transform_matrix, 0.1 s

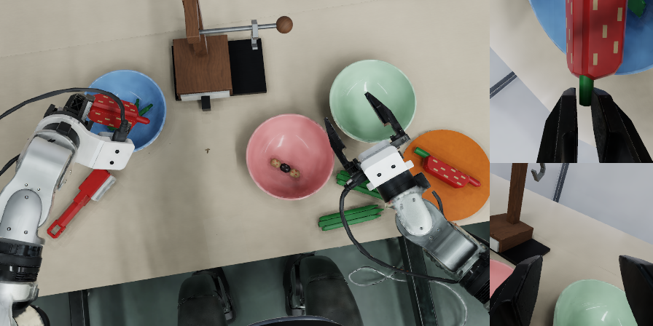R 328 -141 127, 92 38 -3, 37 -88 30, 59. L 395 235 102, 69 -5 -73, -59 54 -60, 10. Camera 146 27 816, 19 -2 -98, -12 -99 0
right matrix: -0.087 0.370 0.925 0.328 0.292 -0.878 0.379 -0.141 0.952 0.303 -0.031 0.127; gripper: 0.059
left matrix: -0.424 -0.592 0.686 0.395 -0.839 0.543 -0.050 0.235 -0.343 -0.596 -0.726 0.102; gripper: 0.010

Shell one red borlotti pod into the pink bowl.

right matrix: -0.088 0.371 0.924 0.328 0.293 -0.877 0.380 -0.141 0.952 0.304 -0.032 0.126; gripper: 0.060
left matrix: -0.427 -0.591 0.684 0.395 -0.838 0.543 -0.055 0.233 -0.339 -0.597 -0.727 0.091; gripper: 0.000
